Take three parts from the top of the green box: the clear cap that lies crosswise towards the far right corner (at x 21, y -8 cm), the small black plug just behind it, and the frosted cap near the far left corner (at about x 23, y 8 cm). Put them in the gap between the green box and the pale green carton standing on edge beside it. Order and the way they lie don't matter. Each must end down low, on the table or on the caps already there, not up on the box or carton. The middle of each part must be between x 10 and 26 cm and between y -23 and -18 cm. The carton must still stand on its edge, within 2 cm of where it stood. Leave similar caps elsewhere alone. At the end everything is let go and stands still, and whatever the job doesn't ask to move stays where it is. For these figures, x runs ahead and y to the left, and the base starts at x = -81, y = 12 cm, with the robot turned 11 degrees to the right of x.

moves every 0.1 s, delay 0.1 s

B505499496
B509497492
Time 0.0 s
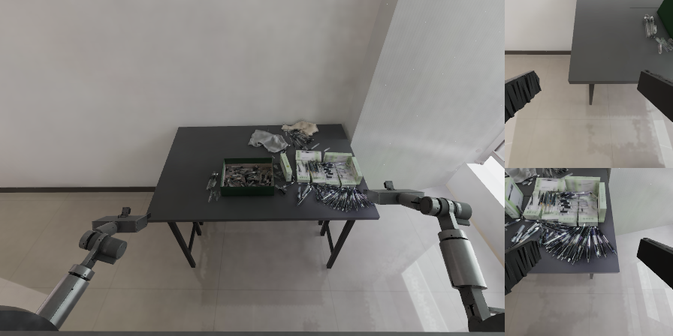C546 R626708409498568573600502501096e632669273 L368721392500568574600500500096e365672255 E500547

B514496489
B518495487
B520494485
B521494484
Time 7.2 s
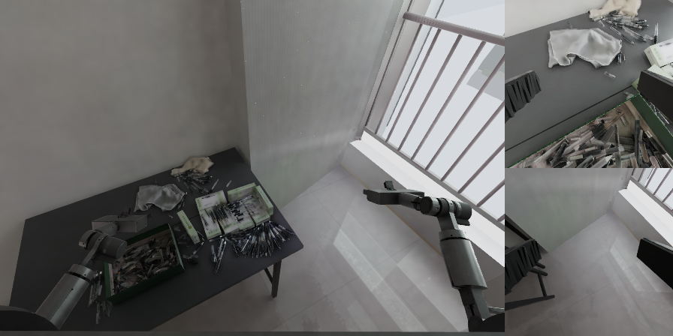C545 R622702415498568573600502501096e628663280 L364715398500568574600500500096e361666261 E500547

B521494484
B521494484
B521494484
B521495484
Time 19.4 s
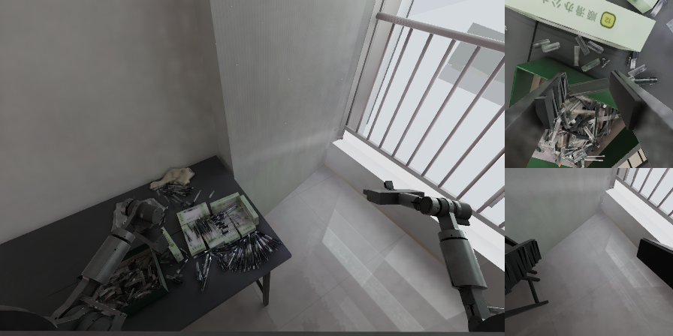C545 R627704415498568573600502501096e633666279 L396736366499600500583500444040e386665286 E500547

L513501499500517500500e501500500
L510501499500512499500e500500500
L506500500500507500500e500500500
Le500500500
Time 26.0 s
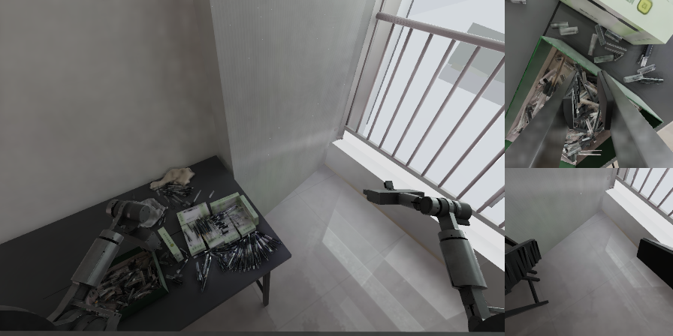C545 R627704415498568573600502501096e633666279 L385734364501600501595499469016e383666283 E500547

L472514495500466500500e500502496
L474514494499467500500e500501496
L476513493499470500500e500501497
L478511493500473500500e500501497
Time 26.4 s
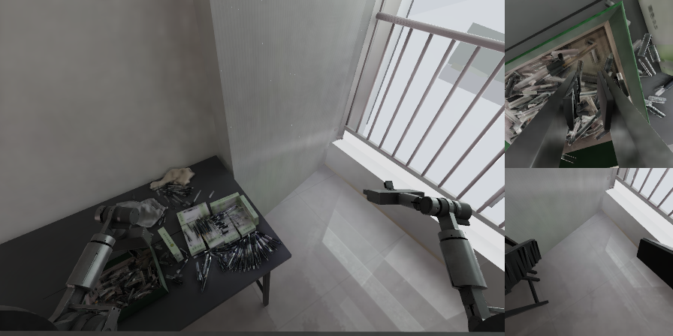C545 R627704415498568573600502501096e633666279 L374740362500600500599499515016e382667282 E500547

L483510493500478500500e500501497
L488508495499484500500e500501499
L493504497499490500500e500500500
L497501499500496500500e500500500
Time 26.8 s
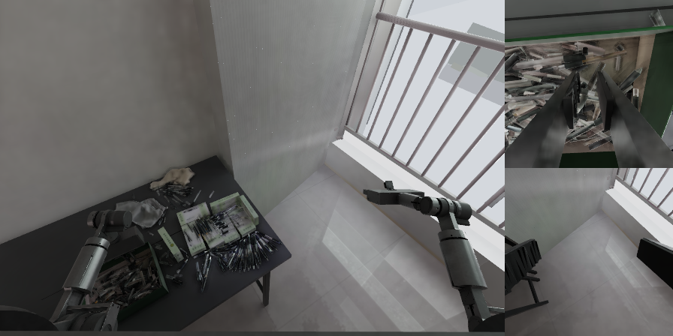C545 R627704415498568573600502501096e633666279 L366744359500600500588500548016e382667281 E500547

hold
hold
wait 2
L499505502
L498510503
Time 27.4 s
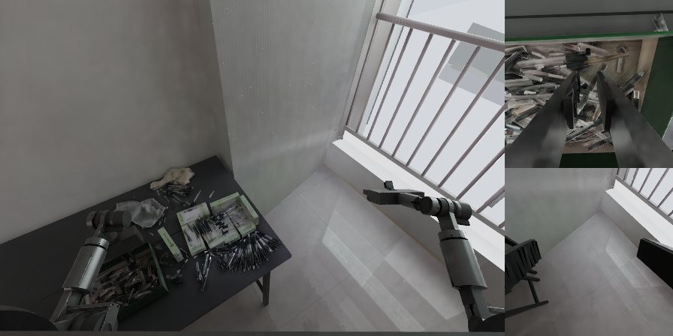C545 R627704415498568573600502501096e633666279 L365745359500600500587500550016e382667281 E500547

L498509502
L498508502500501500500
L498508503
L498507503
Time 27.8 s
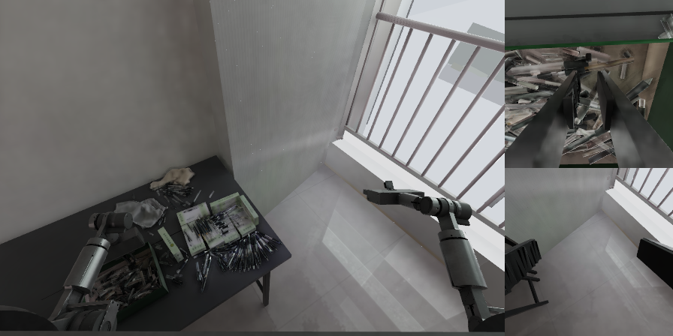C545 R627704415498568573600502501096e633666279 L364749361500600500587500550016e381667282 E500547

L499506502
L499506501
L499506501
L499505501
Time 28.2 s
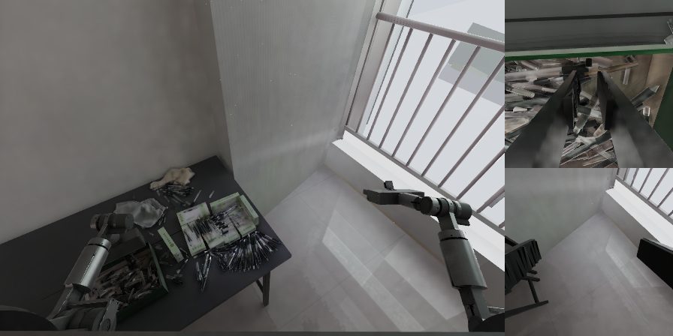C545 R627704415498568573600502501096e633666279 L364751361500600500587500549016e381667283 E500547

L499504501
L499504501
L500504501
L500503501
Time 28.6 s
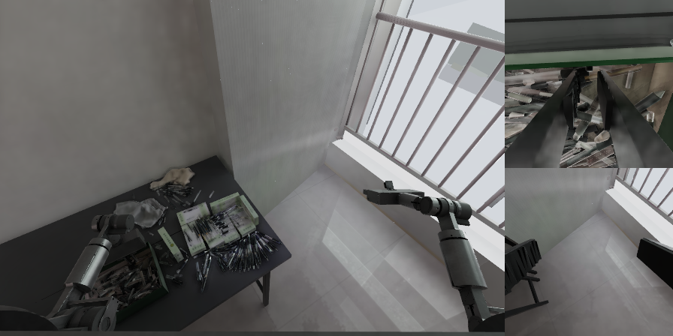C545 R627704415498568573600502501096e633666279 L363753362500600500587500549016e380667284 E500547

L500502501
L500502500
L500503500
L500503500
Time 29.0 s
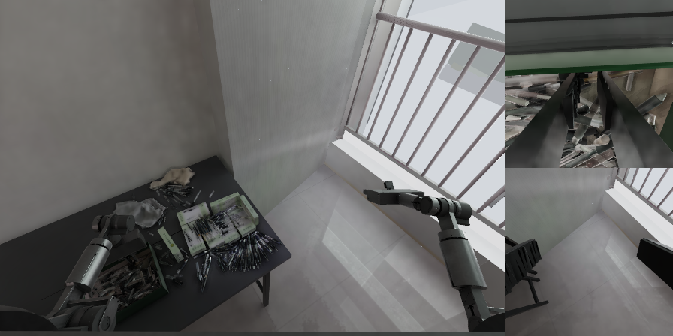C545 R627704415498568573600502501096e633666279 L363754362500600500587500549016e380667284 E500547

L499502500
L500502500
L500502500
L500502500
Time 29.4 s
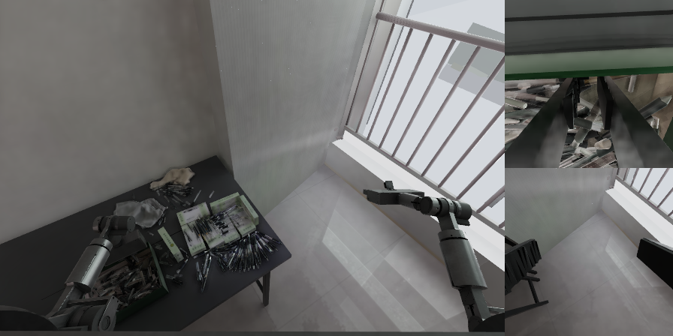C545 R627704415498568573600502501096e633666279 L363756362500600500587500549016e380667284 E500547

L500502500
L500502500
L500502500
L500502500
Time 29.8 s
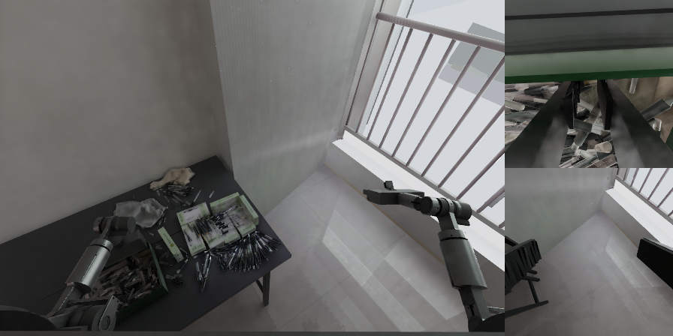C545 R627704415498568573600502501096e633666279 L363756362500600500587500549016e380667284 E500547

L500502501
L500502501
hold
hold
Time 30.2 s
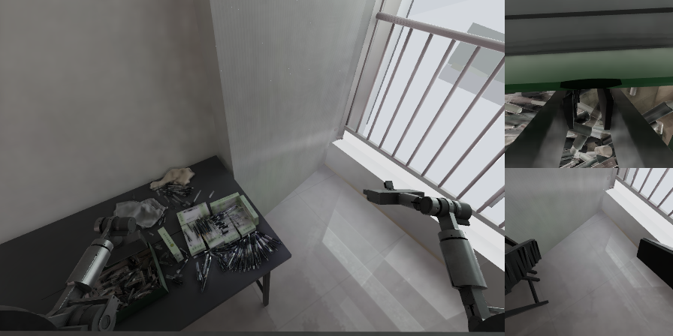C545 R627704415498568573600502501096e633666279 L363757362500600500587500549016e380667284 E500547

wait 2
L500500500500500500495
L500500500500500500495
L500500500500500500495
L500500500500500500495
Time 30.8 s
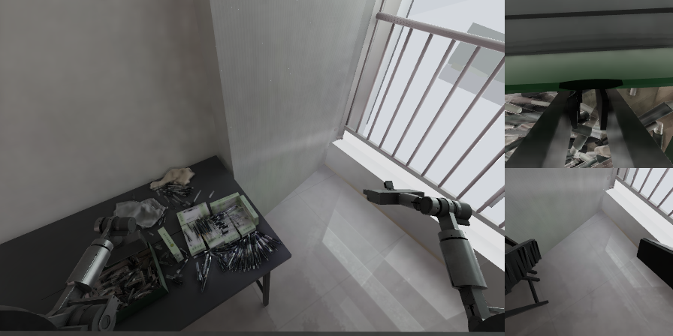C545 R627704415498568573600502501096e633666279 L363757362500600500587500549010e380667284 E500547

L500500500500500500495
L500500500500500500495
L500500500500500500495
L500500500500500500495
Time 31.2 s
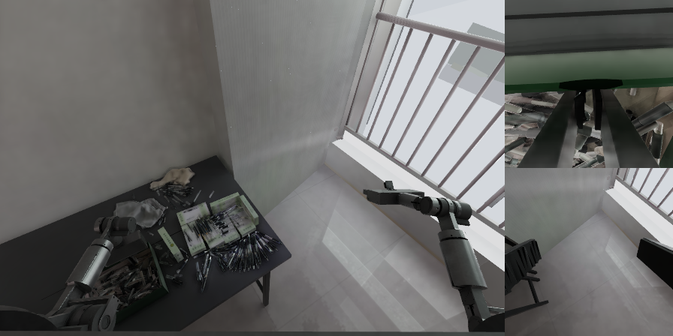C545 R627704415498568573600502501096e633666279 L363757362500600500587500549006e380667284 E500547

L500500500500500500508
hold
hold
hold
hold
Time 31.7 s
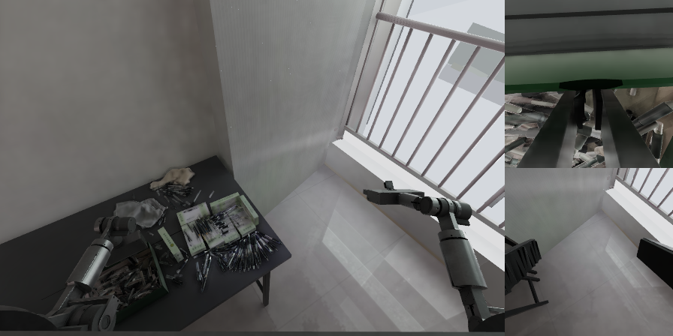C545 R627704415498568573600502501096e633666279 L363757362500600500587500549006e380667284 E500547

L500497500
L500494500
L500490500
L500487499
L501490499
